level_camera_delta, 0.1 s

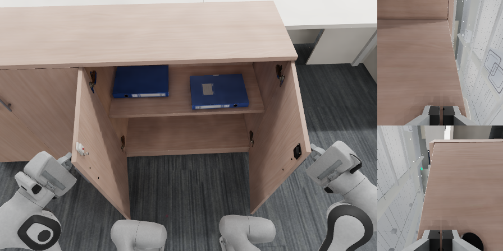R 408 704 371, -58 0 81, 0 100 0, 2. L -384 705 339, 51 1 86, 0 -100 1, 3. Camera 1542, 0 83 55, 100 0 0

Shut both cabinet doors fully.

R459501505500502501501 L542499508501498500501
